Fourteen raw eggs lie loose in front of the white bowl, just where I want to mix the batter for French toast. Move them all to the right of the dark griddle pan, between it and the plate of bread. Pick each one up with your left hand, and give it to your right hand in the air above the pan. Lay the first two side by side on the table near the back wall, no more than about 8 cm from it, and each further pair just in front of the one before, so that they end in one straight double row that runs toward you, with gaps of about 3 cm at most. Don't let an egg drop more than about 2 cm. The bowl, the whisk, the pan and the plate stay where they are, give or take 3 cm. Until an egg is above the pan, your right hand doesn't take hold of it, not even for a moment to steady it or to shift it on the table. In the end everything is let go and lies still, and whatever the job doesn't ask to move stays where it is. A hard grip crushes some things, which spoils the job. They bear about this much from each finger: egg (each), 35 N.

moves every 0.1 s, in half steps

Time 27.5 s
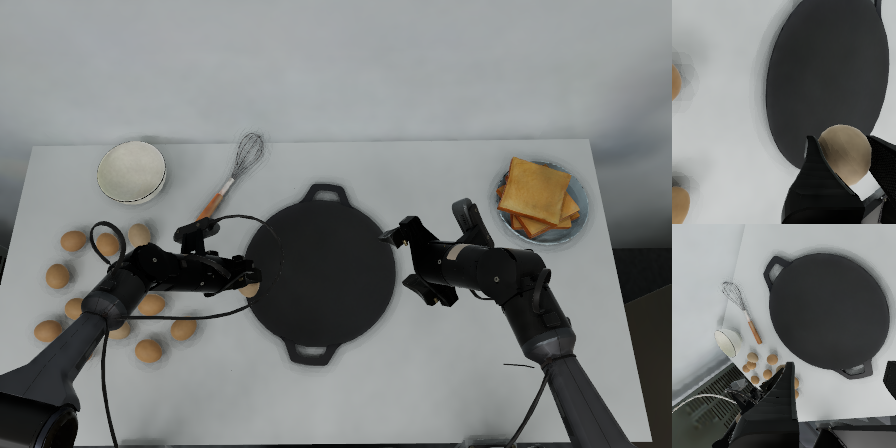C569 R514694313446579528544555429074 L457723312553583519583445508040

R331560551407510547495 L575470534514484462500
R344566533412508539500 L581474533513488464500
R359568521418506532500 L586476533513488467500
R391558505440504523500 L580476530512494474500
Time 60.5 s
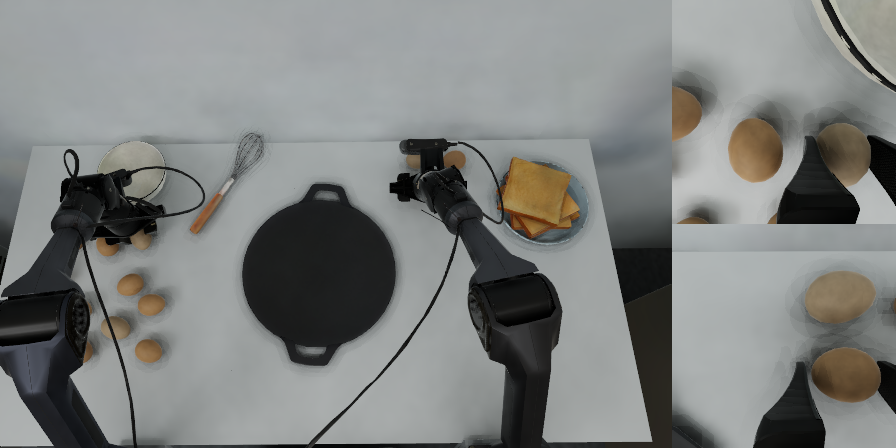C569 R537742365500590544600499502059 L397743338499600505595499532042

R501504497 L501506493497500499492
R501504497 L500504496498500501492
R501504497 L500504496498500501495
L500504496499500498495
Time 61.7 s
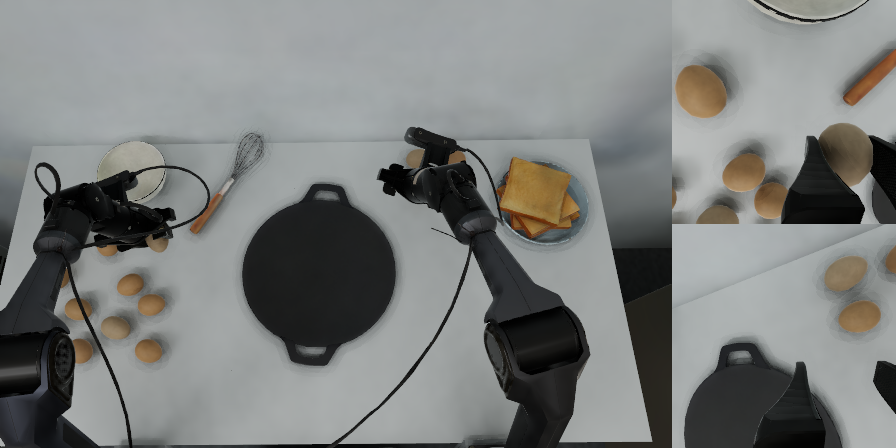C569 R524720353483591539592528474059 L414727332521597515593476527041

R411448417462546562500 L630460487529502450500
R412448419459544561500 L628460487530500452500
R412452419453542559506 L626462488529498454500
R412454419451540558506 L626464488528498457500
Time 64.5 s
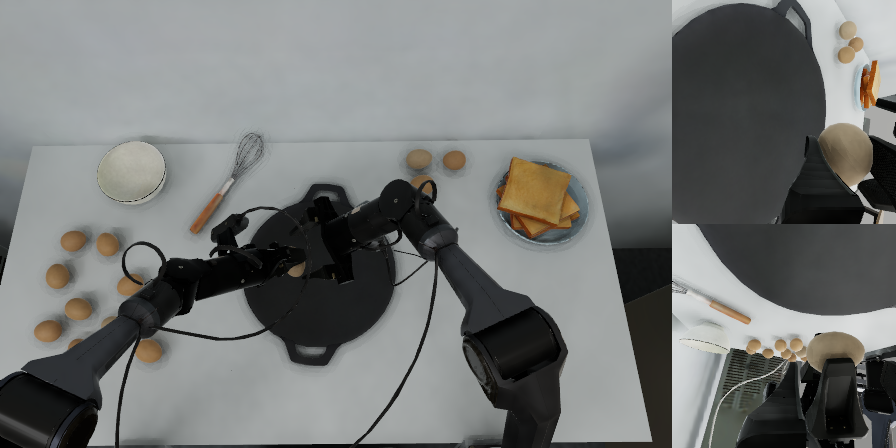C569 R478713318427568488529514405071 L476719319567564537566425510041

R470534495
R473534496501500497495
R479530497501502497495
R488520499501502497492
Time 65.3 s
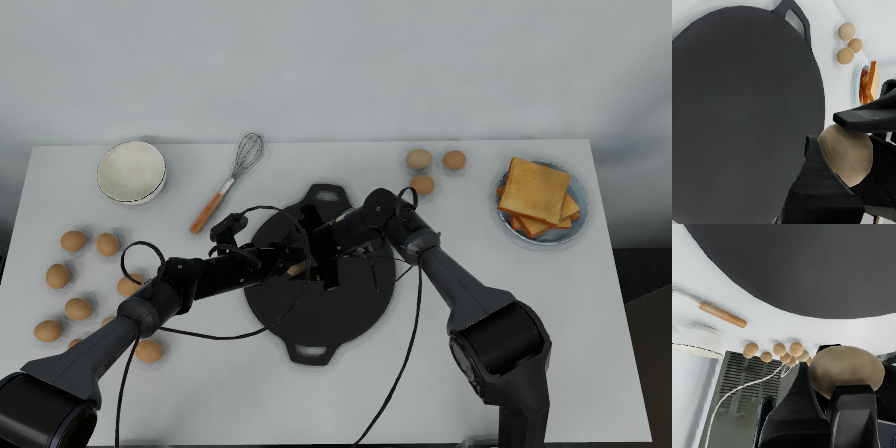C569 R472718316428568487530514406055 L476718319567564537566425510041

R504508503502502499492
R503506501502500499492 L503502496
R504506500499500498495 L503500496
R504506500499500498506 L504500498
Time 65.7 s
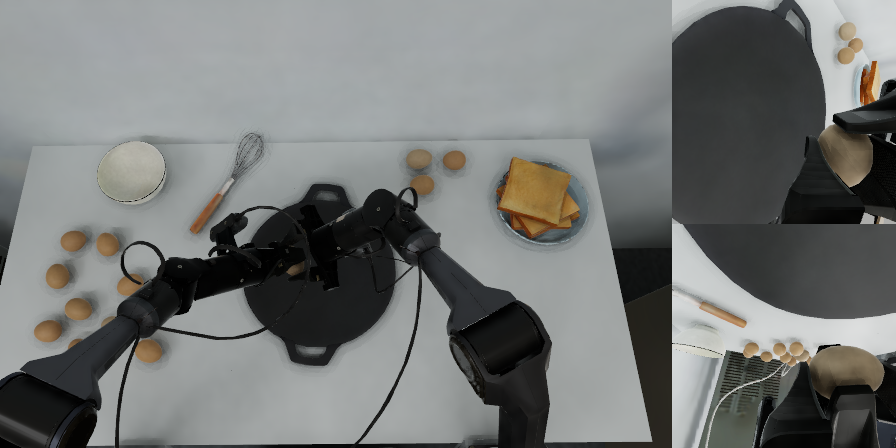C569 R472718316427567487529514405054 L475719319567564537566426510041

R503504501 L504500498500502500519
R503504501 L504500498500502500519
L502500499500500500512
hold
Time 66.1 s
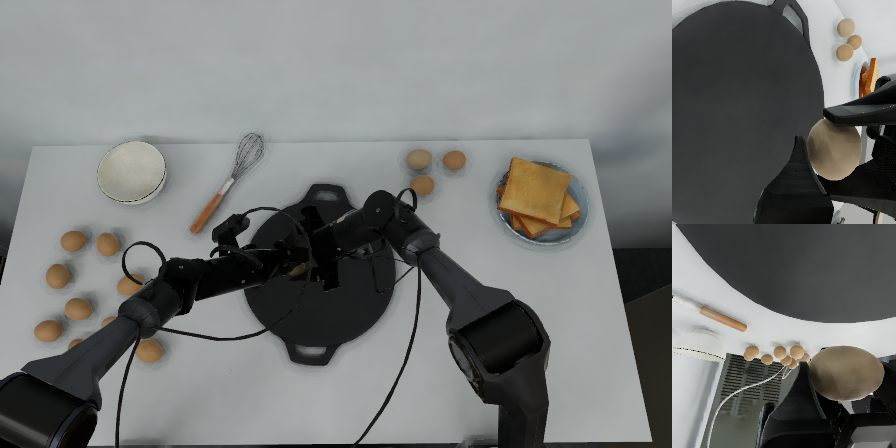C569 R473719317428568488529514405054 L476718319568564537566425509059

R500494500 L496502502
R500494500 L495502503
R500494500 L496502502
R513504507 L475482490
R526512516 L451462478
R561516537511500495500 L420466457494490501500
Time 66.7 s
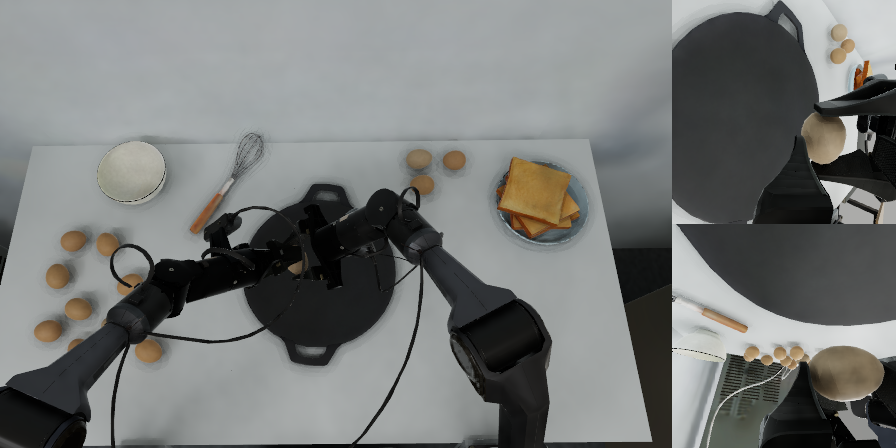C569 R475720318428568488529515405054 L472713317567563539565425508059

R591516553521502489500 L400482443486482503500
R619514568543490479500 L391504434473474504500
R632504577561480470500 L389516435465470506500
R631496582569470463500 L392522436460468509500
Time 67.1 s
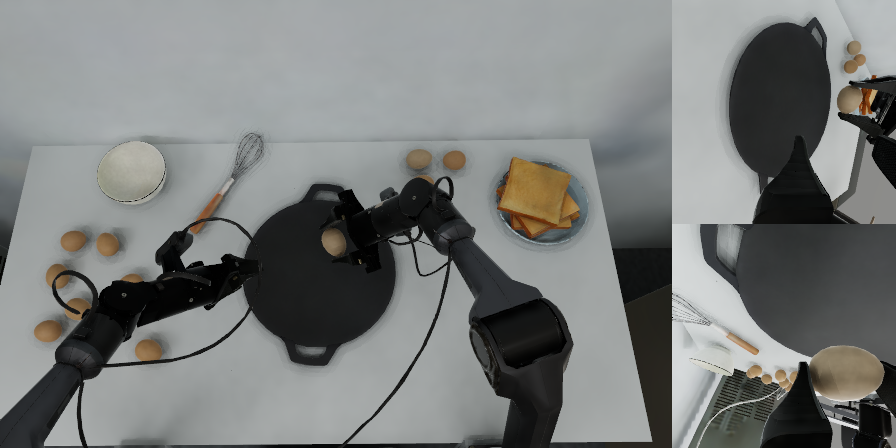C569 R491723327435576497535527410054 L457711310562567541564427523059

R627492580571464458500 L394526437457466513500
R620492579567460455500 L400530438457464517500
R615488579566456453500 L401532440456462520500
R614484581563454451500 L401534440456460524500
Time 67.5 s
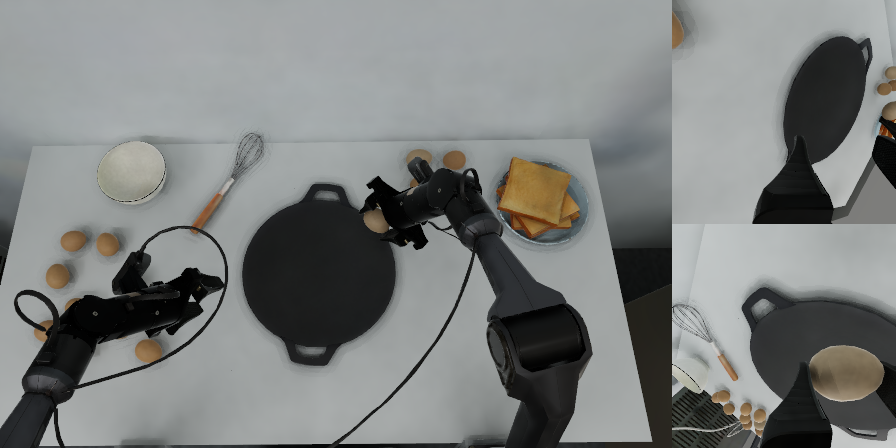C569 R513724339455588514565543437054 L439713300547581536562441553059

R614484581559452448500 L399534441455458527500
R617484582555452444500 L399536441456456529500
R621486585551450441500 L401536445458454532500
R627492589545450437500 L403536448461456533500
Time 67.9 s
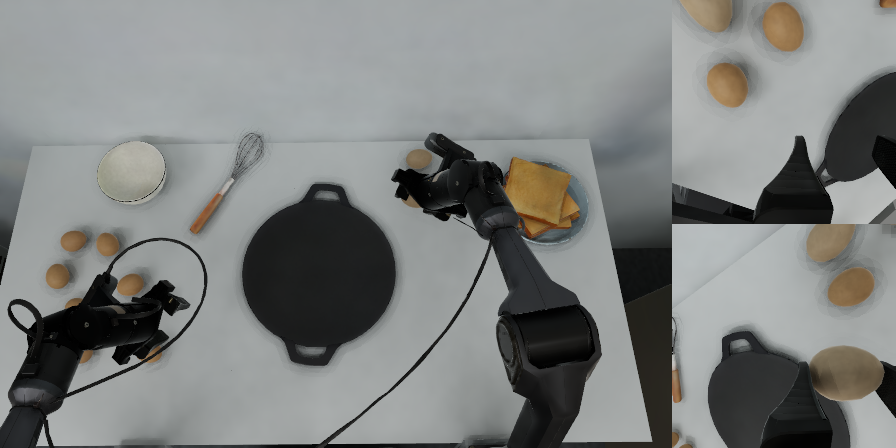C569 R531723351476593529589533469054 L424718291526594524554466577059

R632498590539450436500 L404536452462456535500
R625512585530456440500 L411542457460460536500
R618520580522462446500 L419552460456464533500
R578532557515474463500 L444558472465476524500
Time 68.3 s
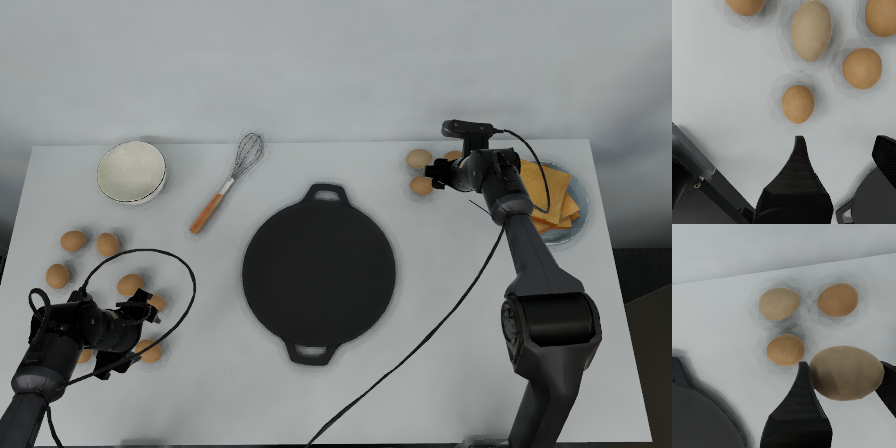C569 R551727362496592538600506495054 L412725285505600507540492591059

R543540537509482478500 L467558483477488516500
R515526521508492489500 L485540492488496508500
R503512514507494496500 L491526496494498505500
R500500509505496497500 L494514496
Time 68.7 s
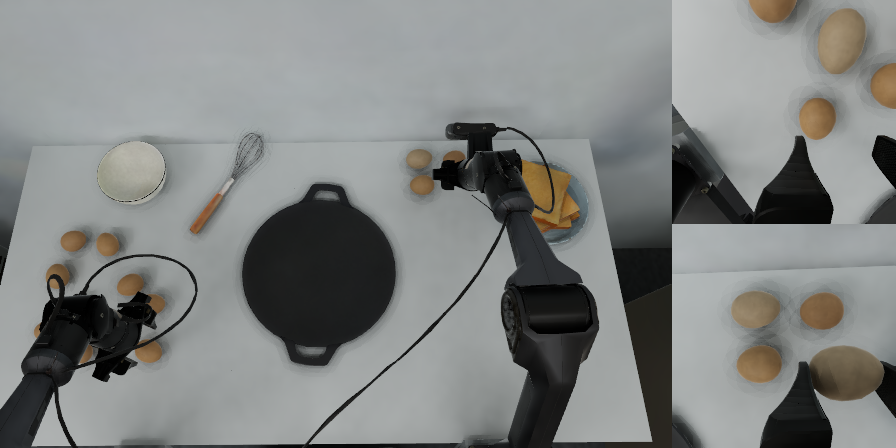C569 R555731365500592540600500499054 L409729284501600500537500593059

R500498509 L494512496
R499498507 L496512496
R499498507 L496512496
R499498507 L496510497
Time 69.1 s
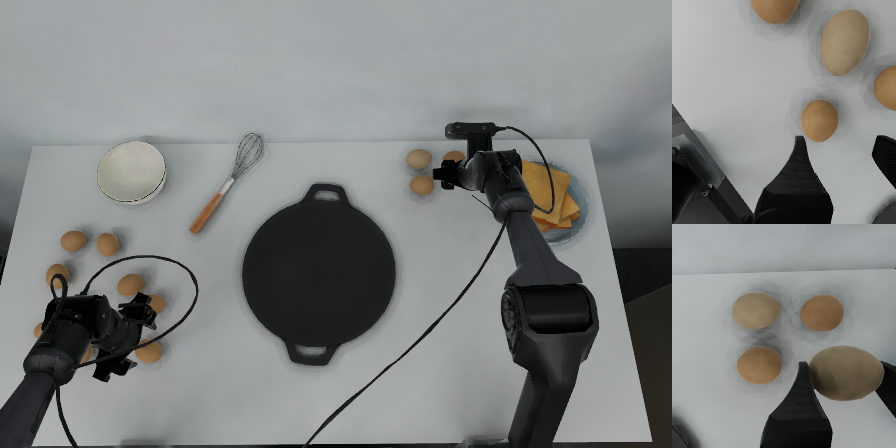C569 R555731365500591541600500500054 L409730283500600499537501593059

R498498505 L496506497
hold
hold
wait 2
R496518500 L499520498500502500500
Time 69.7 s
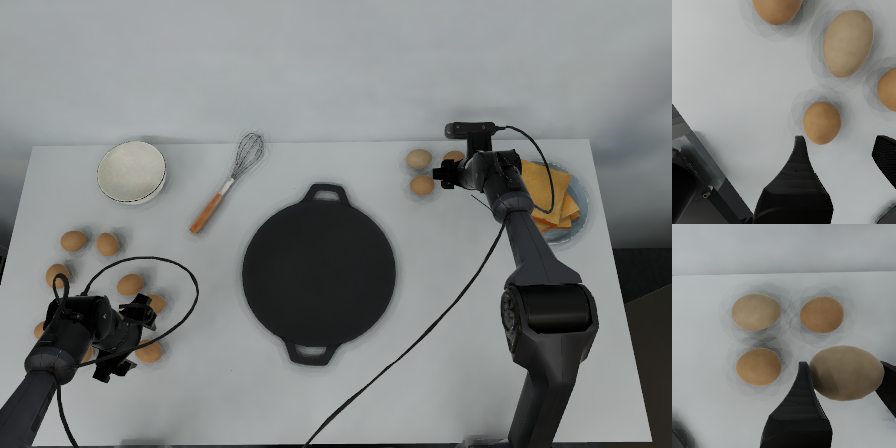C569 R555731366500591541600499500054 L408731283500600498537502593059

R494536496 L496540496500506500500
R496554496 L496554496500508500500
R498564492 L496558497502508499500
R499556494 L498548501502506499495
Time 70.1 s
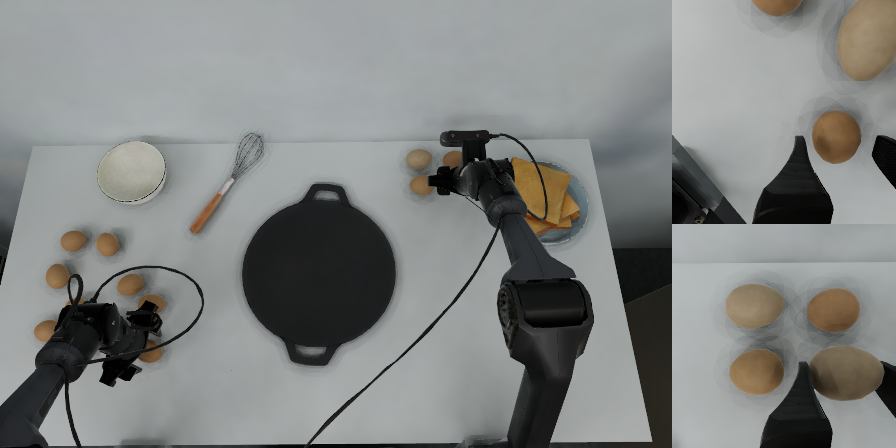C569 R554739366500591542600499502054 L408739282500600498540502592058

R500544496 L497538504502502499495
R501524497499504503514 L498520505502500499492
R501512497499504503509 L499508503502500499492
R500506496 L501502502502500499492
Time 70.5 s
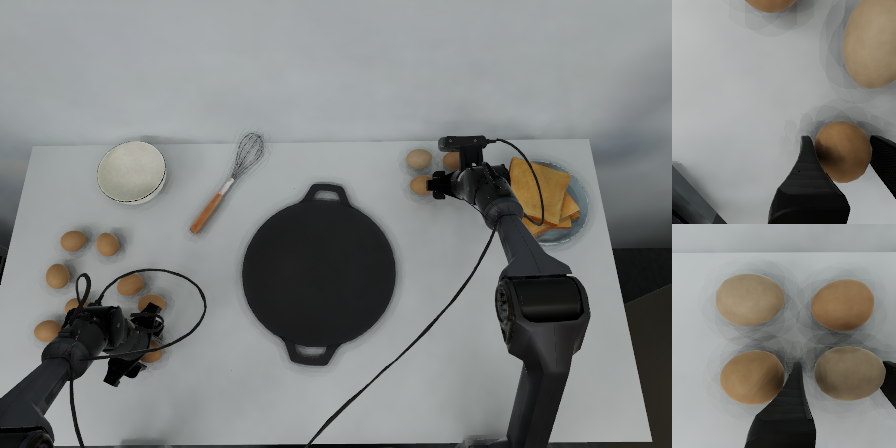C569 R554742366500591542600499502065 L408743282500600498541502591049

R502506495 L500500500499500498492
R501506493 L500500500499500498492
R501506493 L500500500499500498492
R500506496 L500498500500500500492
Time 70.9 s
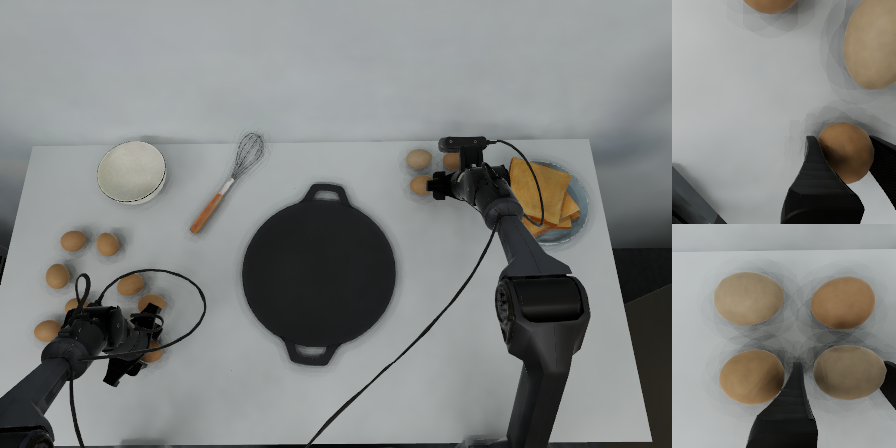C569 R554742366500591542600499501064 L408743282500600498541502591041

R501502497 L500498500500500500495
L500500500500500500495
R501468497 L501468502502500499506
R501436497 L501436502
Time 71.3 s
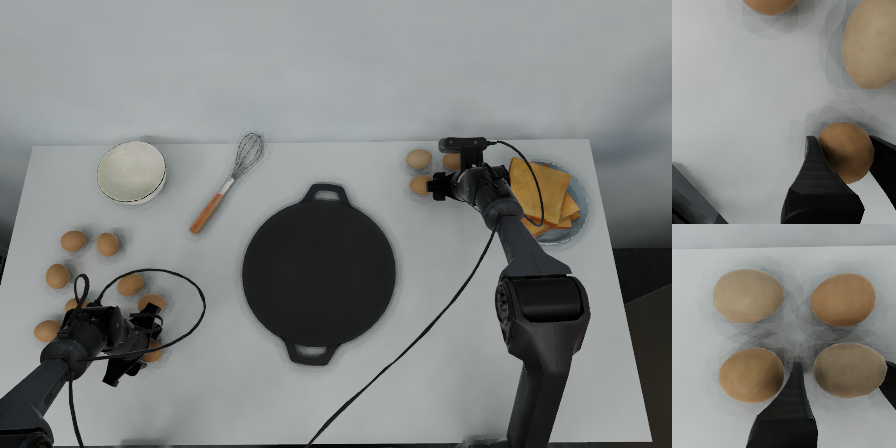C569 R554743365500591541600499501064 L408743282500600499541501591041

R469400478503506510500 L520414513518508496500
R438368462508510521500 L540408522533518490500
R405376440503526541500 L567424536537528479500
R386398423490538556500 L588438546533536472500
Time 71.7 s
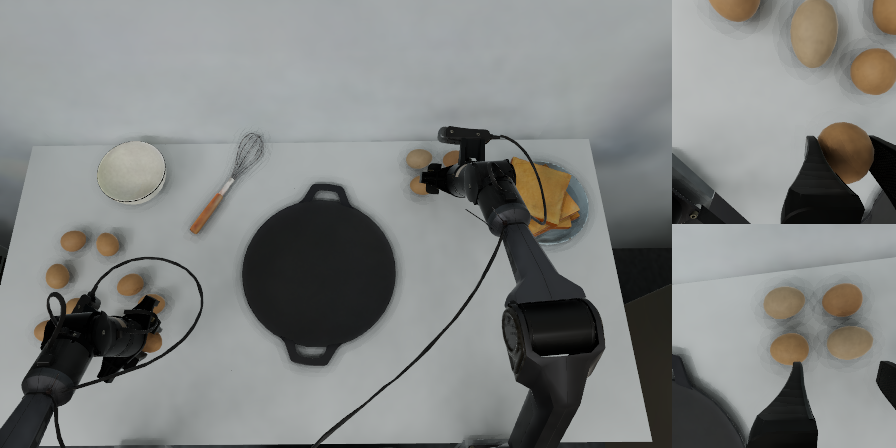C569 R545724359492590543599512492063 L414729286507599513549485586041

R382426416477546565500 L600452553529542468500
R384438415470550566500 L607458558528546466500
R387446418463548565500 L609464562530546465500
R388450420460546563500 L608470564530544467500
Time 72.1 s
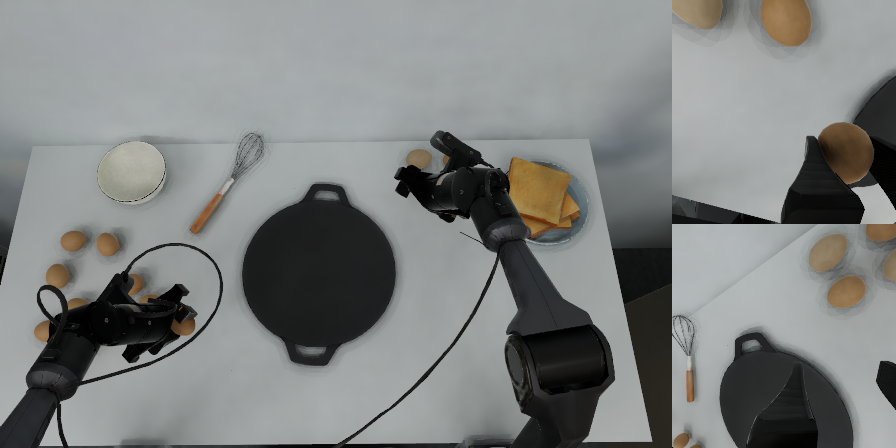C569 R529716348474590535585539465063 L428724292527594520562467571041

R388454420454544561500 L606474565531542469500
R388456420449542559500 L606474565532540470500
R386460419444538557500 L606476565533538472500
R385462417440534555500 L606476565534536474500
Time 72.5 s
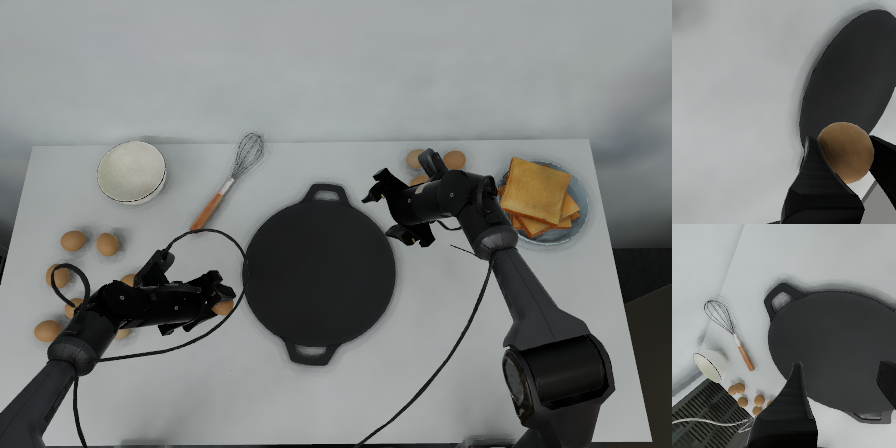C569 R510710335450584519554548430063 L447722302550583524568444547041

R377470416436528550500 L609478566536534478500
R372476414429524547500 L609478566538532479500
R377494423431516537500 L609478566538528483500
R384512433432510530500 L608476564537526484500
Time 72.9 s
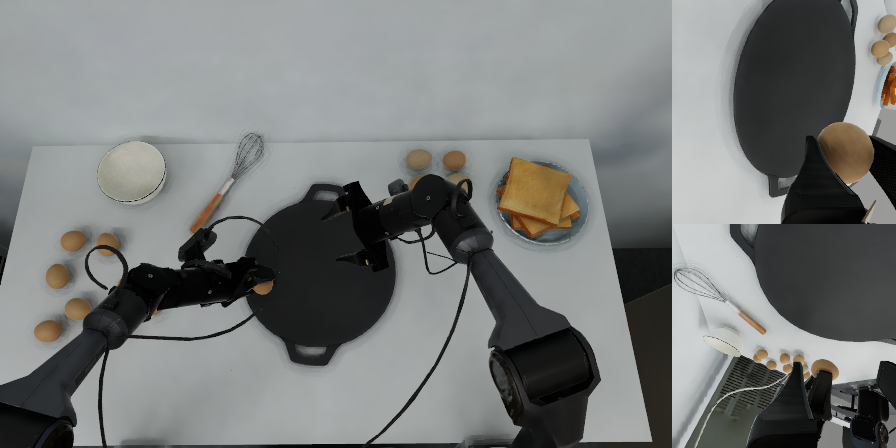C569 R490708323433574499532528410063 L464721312564572528568430524041

R409522456453504519500 L593478556530520489500
R431524474470502511500 L577478547524516490500
R460512487487500506500 L550482529515510495500
R479500495496500504500 L526484516509504496500
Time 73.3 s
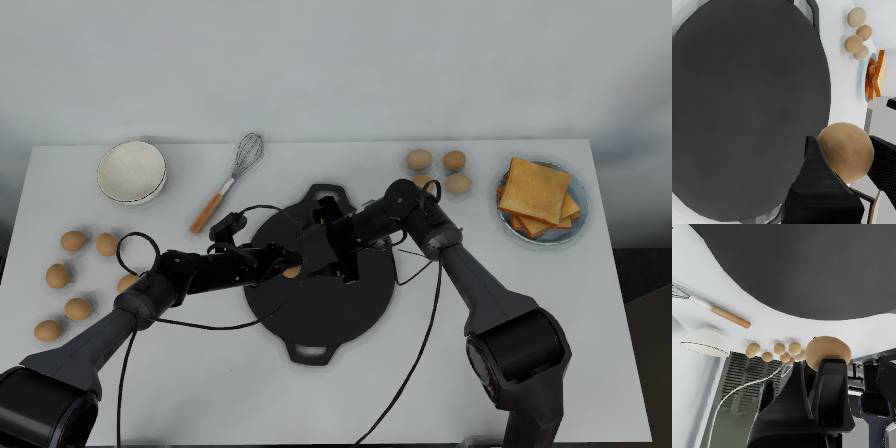C569 R480713318429569488530514406063 L475720318569566530566426511041

R489492501 L513486509
R494494501 L510488506
R494494501 L509488504
R494494501 L509488504
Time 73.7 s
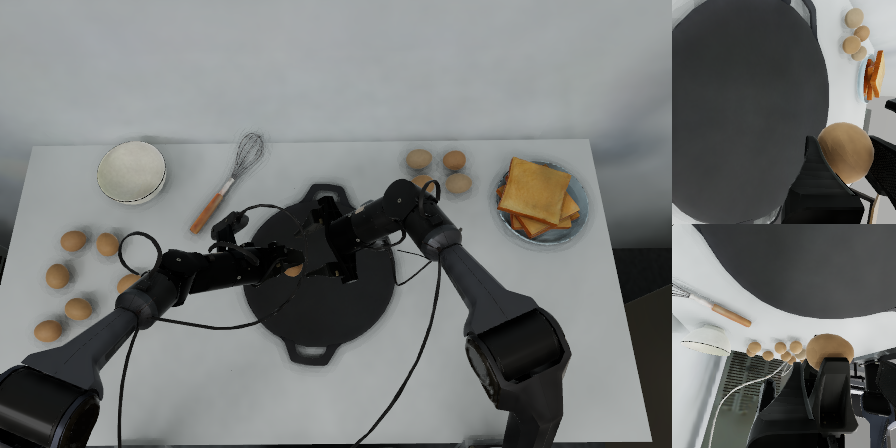C569 R480713318428569488529514405063 L475720318569566530566426510041

R496494500 L506488504
R496496500 L504490503
R497496499 L501494502
L501496502
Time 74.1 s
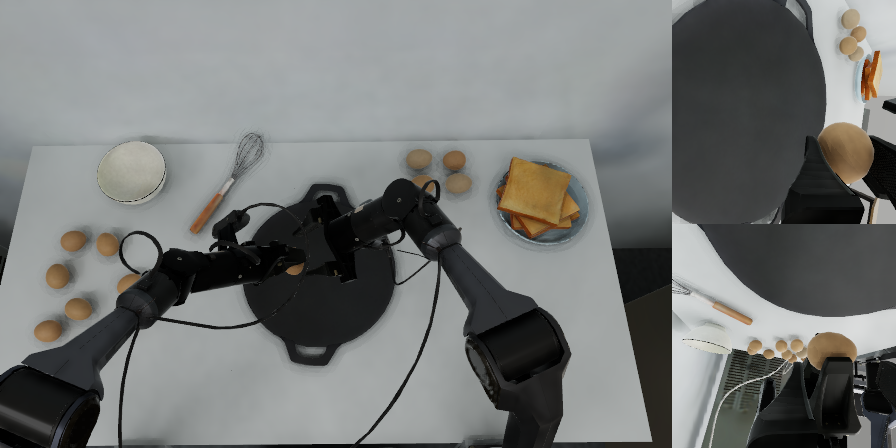C569 R479712318428568489529515405063 L476719319569565531566425509041

hold
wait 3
R489512496
R479522495
R473530496
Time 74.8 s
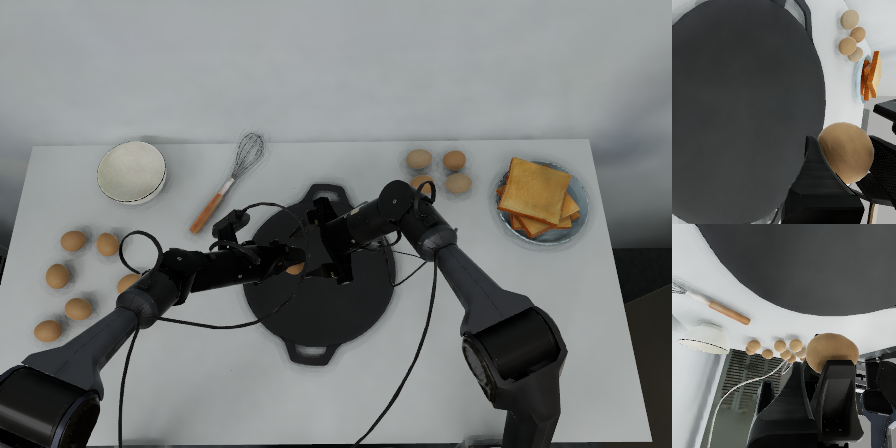C569 R477714317428568488529514405063 L476719319570565531566425509041

R471534496
R475530499502500499495
R479528497502500499495
R488520499502500499492
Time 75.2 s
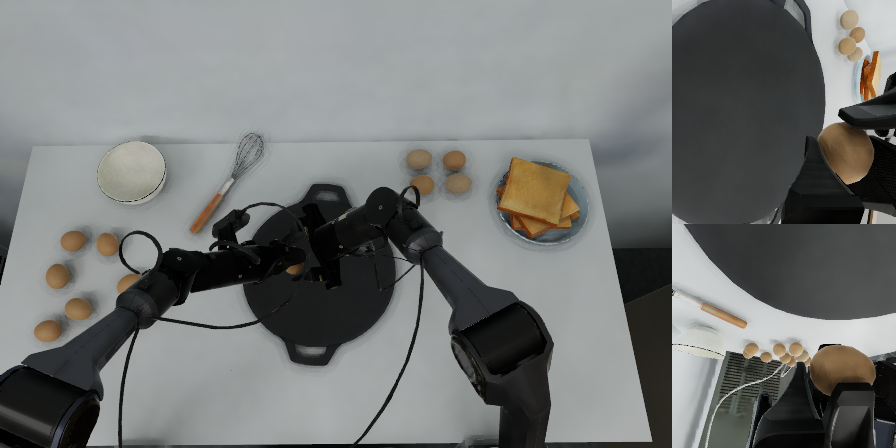C569 R473718317428568487530514406058 L476719319570565531566425509041

R495512503502502499492
R499506503502502499492
R501506502502500499492
R503506501500500500492
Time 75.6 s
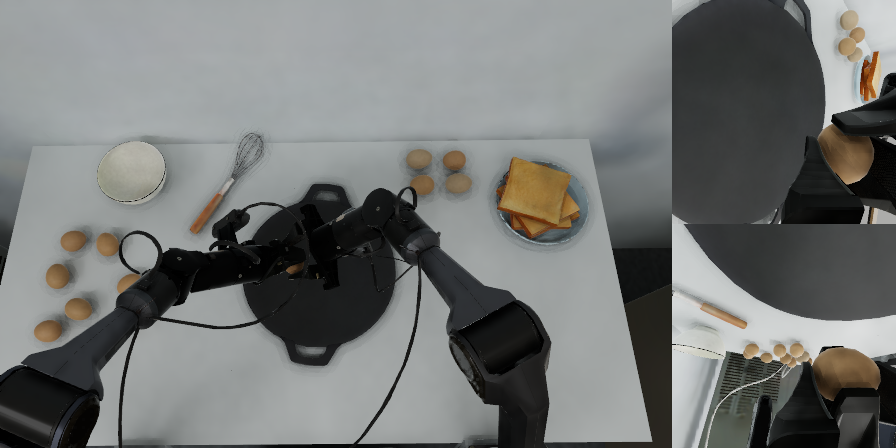C569 R472718317428568488530514406050 L476719319569565531566425509041

R503506501500500500492
R503506501502500499495
R503504501500500500495
R503504501499500498506 L501500497498502501519
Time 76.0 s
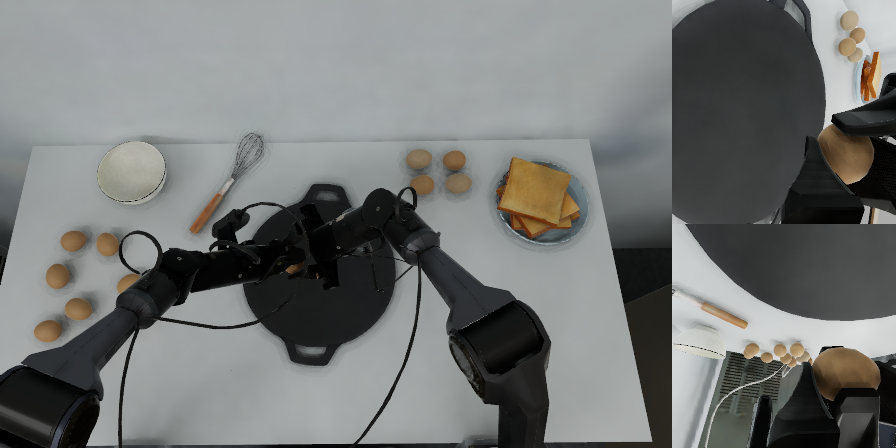C569 R472718317428568488530515406050 L476719319569565532566425509044

R503504501 L501500497498502501519
L501500497498500501512
L500504496
L500504496
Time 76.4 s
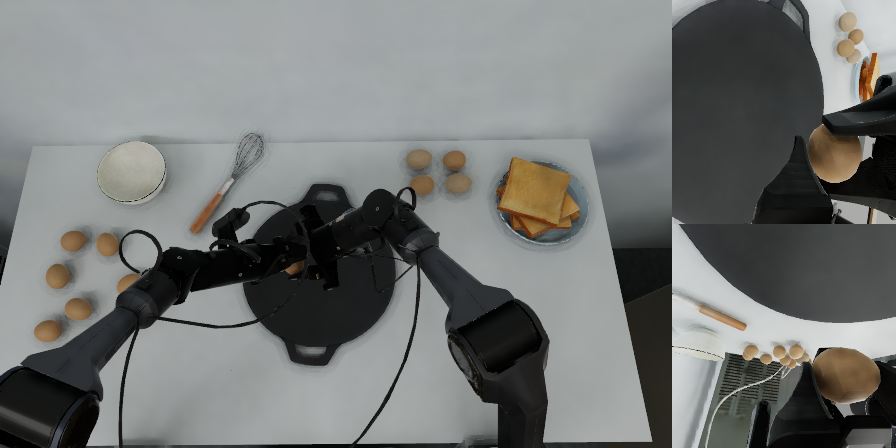C569 R472719317428568487530514406050 L476718319569565532566425509059

L500504496
L500504496
R515506508 L476482487
R530516514500502500500 L453462477
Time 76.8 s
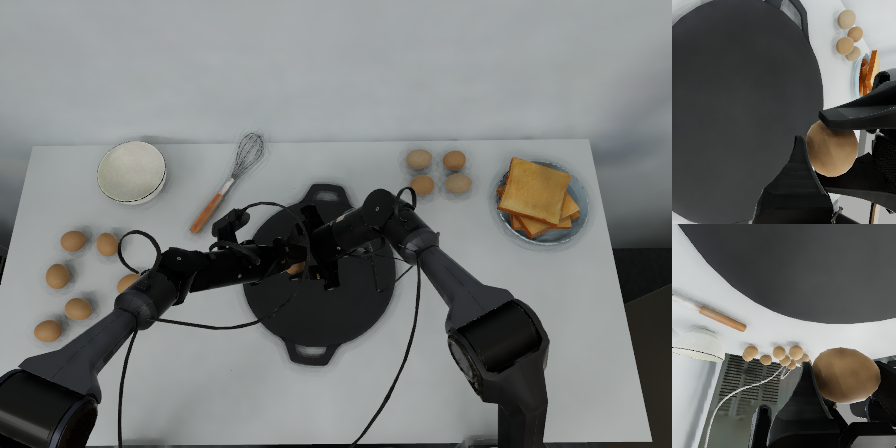C569 R473720317428569488530514406050 L475716318570565531566425508059

R563520531516498492500 L408464468484480499500
R591522544530492483500 L373482465469460500500
R608514555550478470500 L360504467450444503500
R614502563564468463500 L364518470440438505500
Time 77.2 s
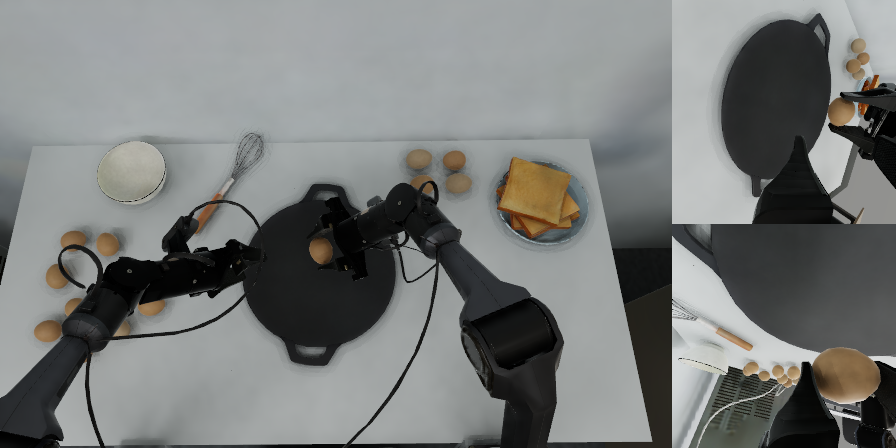C569 R487724324436577495537525411050 L456711314562570534562429533059

R610496563571458458500 L374524471437436509500
R606494563571452453500 L380528470436434512500
R603492563567448451500 L385526475441430516500
R602490565564446448500 L387524480444428521500
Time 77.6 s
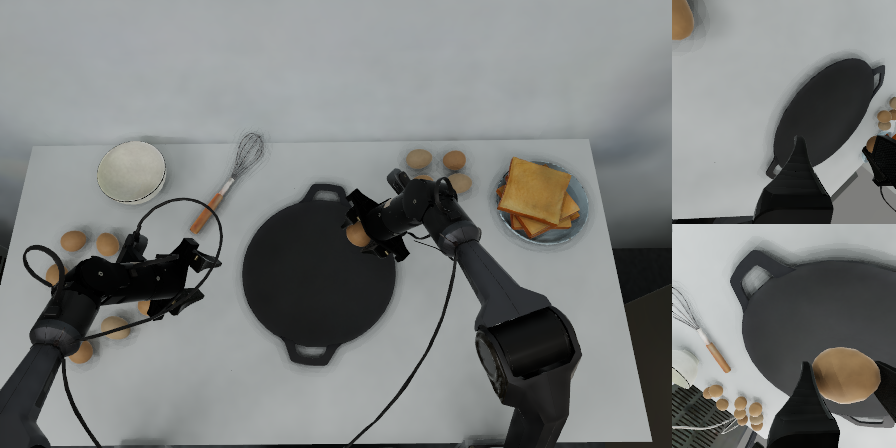C569 R504725332457590509567538436050 L437715309545585527546452575059

R603488567560444445500 L389526484448426526500
R602486570556442443500 L389528484452424529500
R607488572551440441500 L389536484453424532500
R611488574547440438500 L390542481456424533500
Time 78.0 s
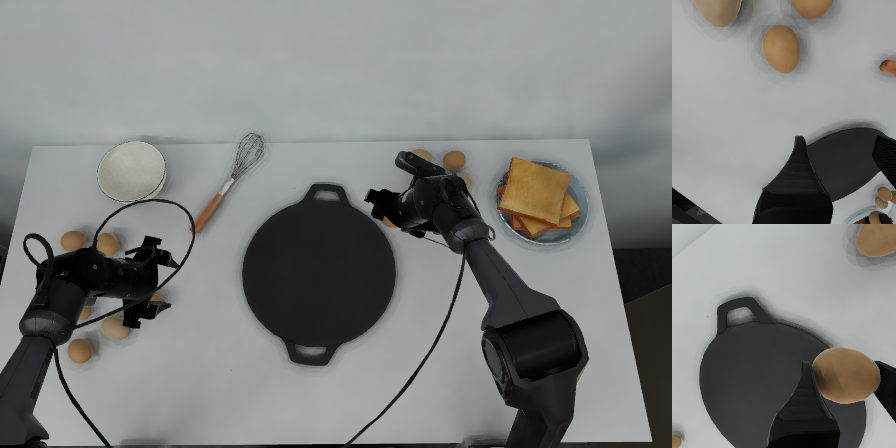C569 R521726341480595523592526471050 L420719306521596516516480597059

R608494573538446441500 L403550484461432533500
R602502570530452445500 L414554485462440532500
R570522550519466462500 L444556490473460522500
R541538533510478475500 L466558495482476513500
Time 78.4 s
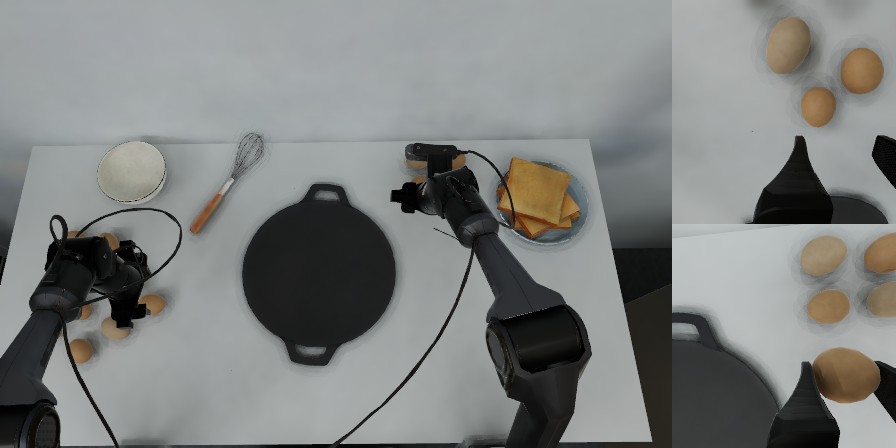C569 R535727350498594534600504495050 L409726304503600502490498599059

R516530519505488488500 L486540498492490506500
R504518509502494495500 L494526501497496504500
R500506504 L494514501
R500500504 L496512500
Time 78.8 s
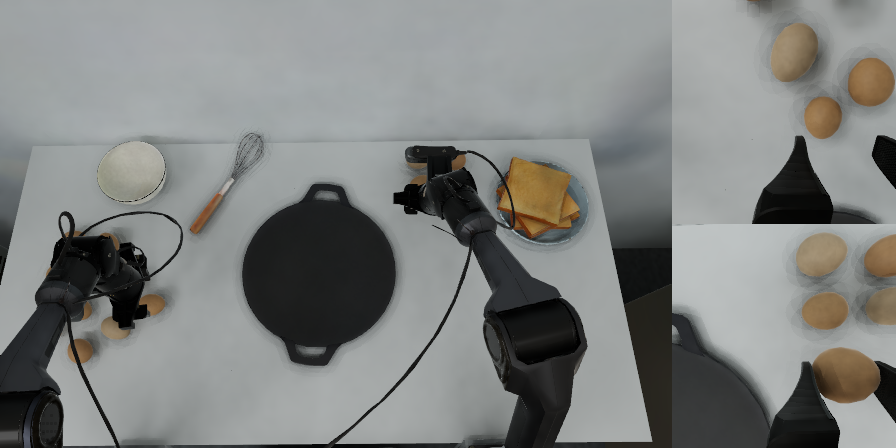C569 R537731351500594534600500499050 L407729304500600499486501599059

R500500504 L496512500
R500500504 L496512500
R500500504 L497510499
R500500504 L497506499
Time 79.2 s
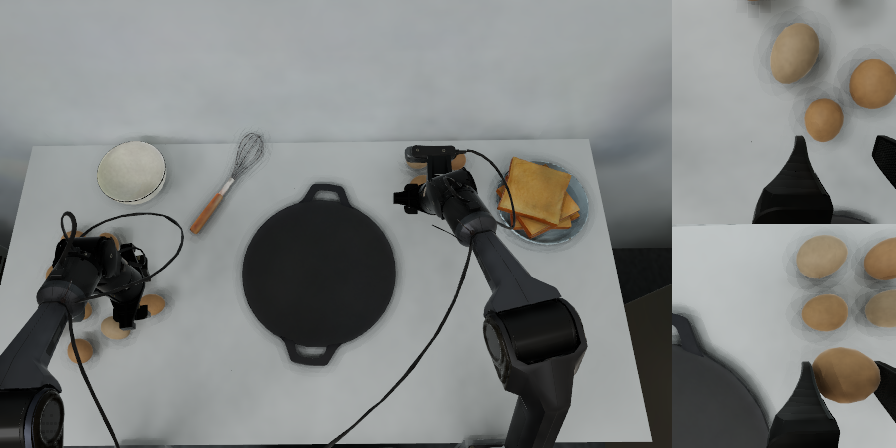C569 R537731352500594535600500500050 L407731304500600499486501599059

hold
hold
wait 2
R500518500 L497520499499510498500
R500540500 L495540498497520499500
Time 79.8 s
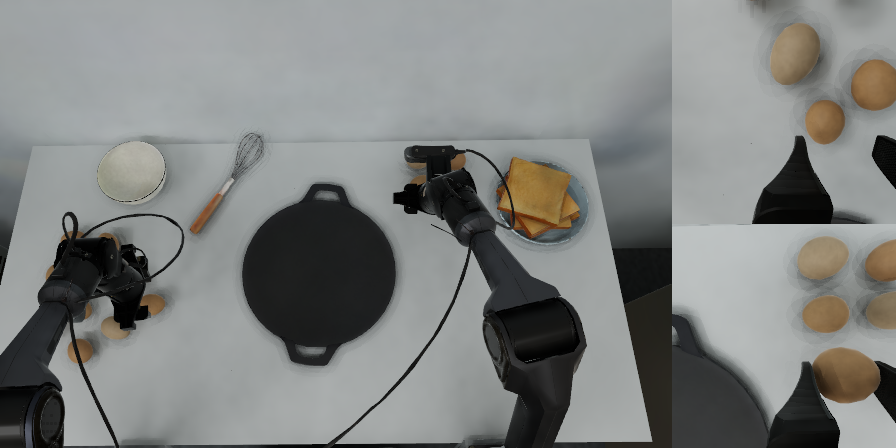C569 R537732352500593536600500500050 L407733304500600498488502599059

R499556498 L495554498500524500500
R500564496 L496558502500522500500
R500554496 L497548504502512499495
R501542497 L499538503502506499495
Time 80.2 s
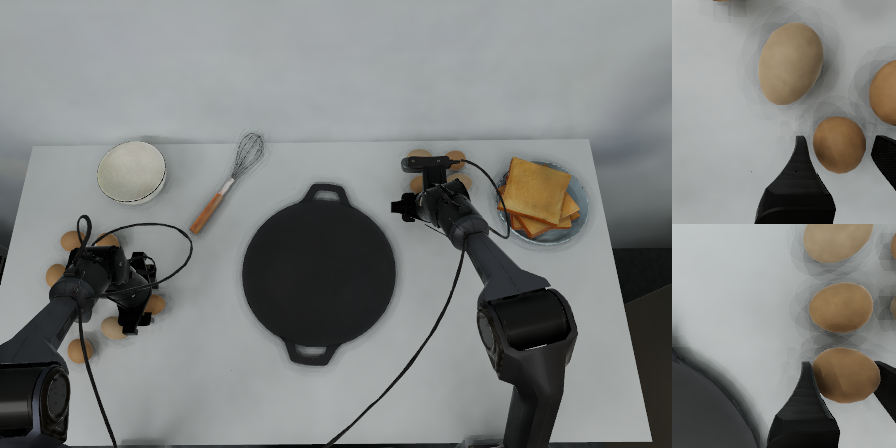C569 R537741352500594535600499502050 L406741303500600497497503600056

R501524497501502502514 L499520503502502499492
R501512497501502502509 L501508502502502499492
R501504497 L501500502500502500492
R502504495 L500500500500502500492
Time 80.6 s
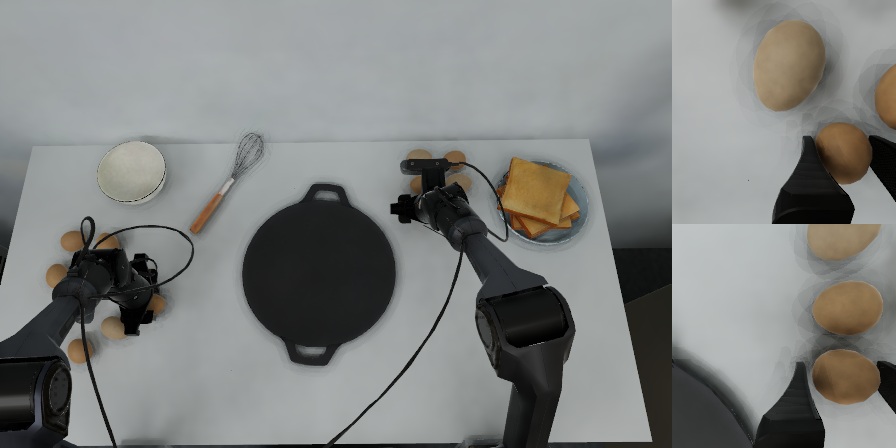C569 R536742353500593536600499502059 L406743303500600498498502600045

R501504493 L500500500500502500492
R502504495 L500500500500502500492
R501502497 L500500500500502500492
L500500500500500500495
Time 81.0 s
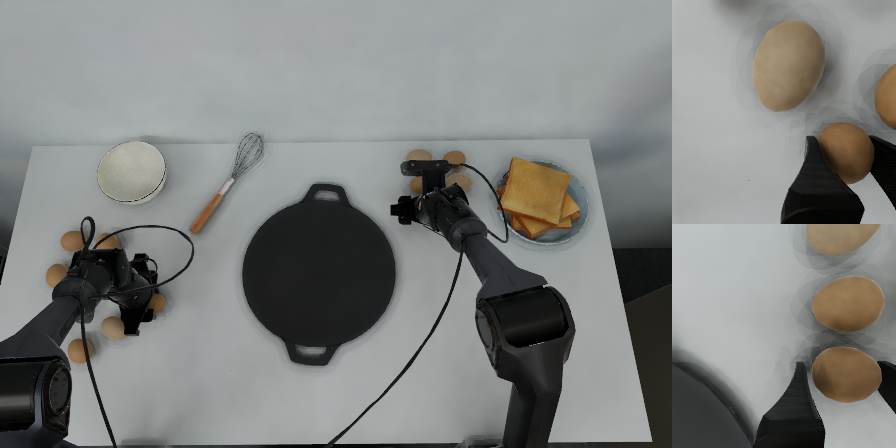C569 R537743352500593536600500501059 L406743303500600498498502600041

L500500500500500500495
R499466498 L500466500502500499506
R499432498 L501434502
R472394480501512515500 L531406509517518489500
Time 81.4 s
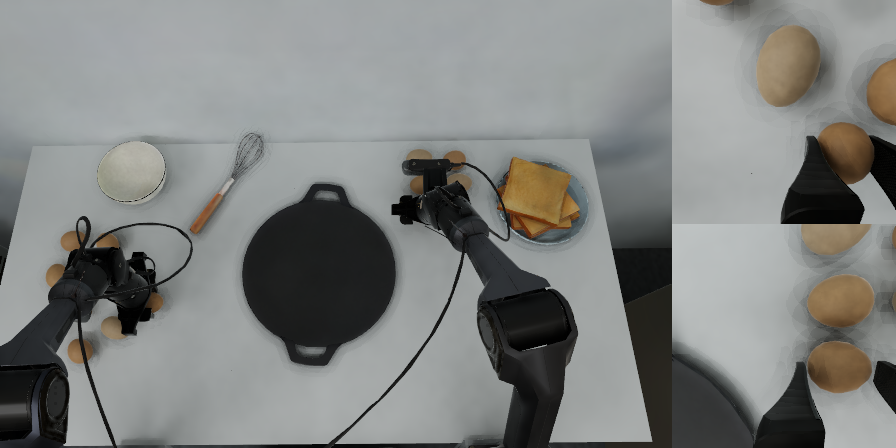C569 R537739351501594534600499500059 L406739304500600499500501600041

R441366467505524533500 L563394518533534481500
R415378451496542551500 L595412524539554471500
R400402438485552564500 L617434524538566463500
R398430430470556569500 L624456525538572463500
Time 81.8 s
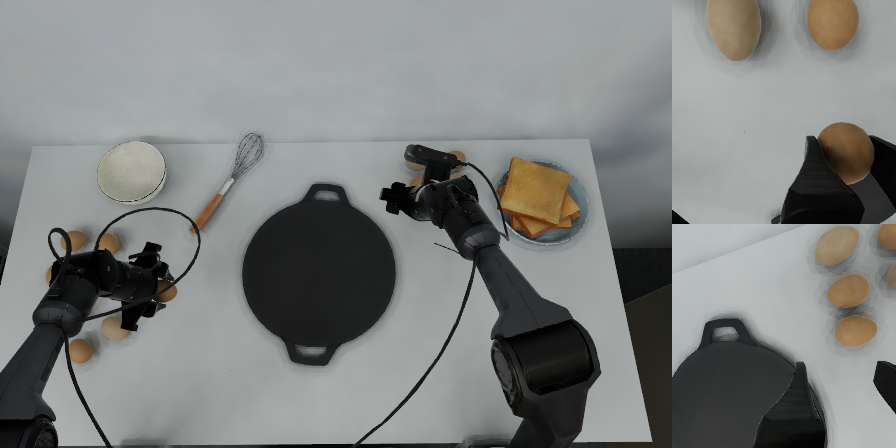C569 R528722346488593536596520482059 L417727306514598513523484596041

R400440429462556568500 L626462529542574463500
R398446430455554567500 L625466531548572467500
R397446433451552567500 L623468532550570470500
R394448437445548564504 L623470532554568473500
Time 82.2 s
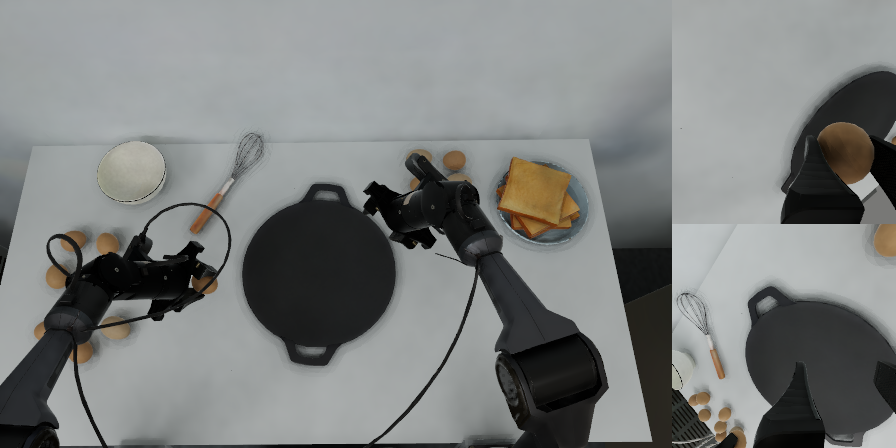C569 R511715334461590520569543441059 L439723310543587524556454569041

R393448437442544563500 L623474532555566477500
R386452434435538557505 L625478531556562483500
R383462431431532555500 L628480532558558487500
R385480439431524546500 L623480530555552488500
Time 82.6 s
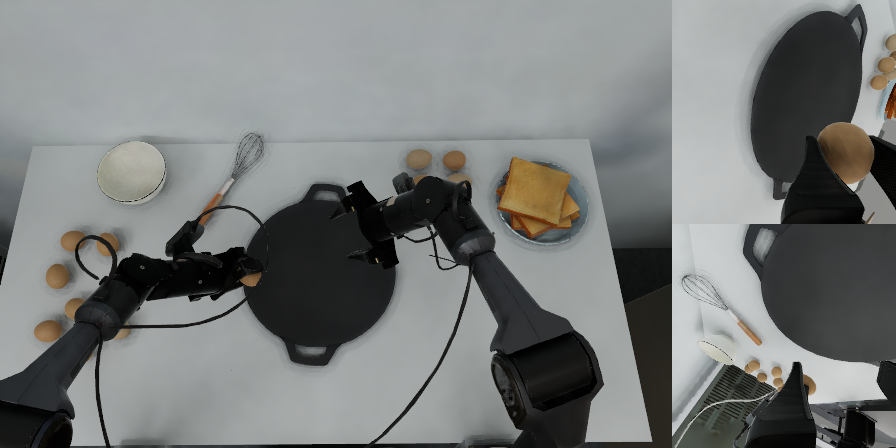C569 R494709325439579504539535415064 L459721314560575528569433528041

R391498443432518538500 L616480531551546490500
R411512462450510525500 L597476532541534493500
R431520474468504516500 L582474530530524494500
R457512486485500510500 L551476521520512495500
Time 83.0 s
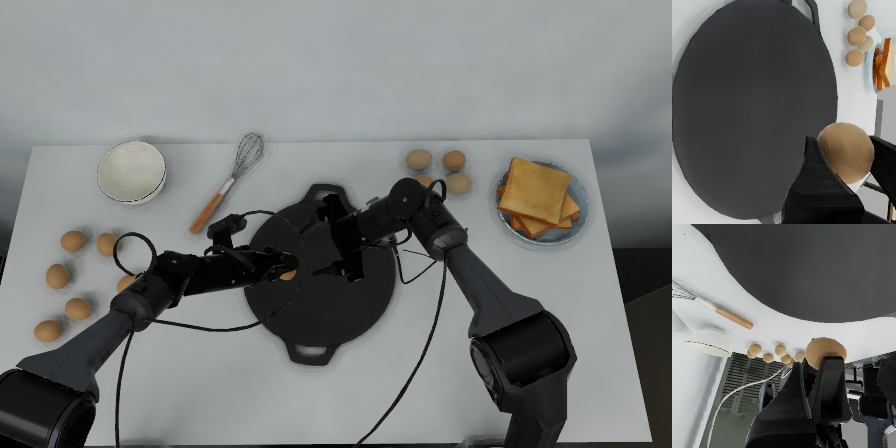C569 R482713318430570489530515406064 L473721317568568529571429500041

R474500493494500505500 L528480515511504495500
R486492498 L513482512506500495500
R489490501 L508482512504498496500
R489492501 L508482512
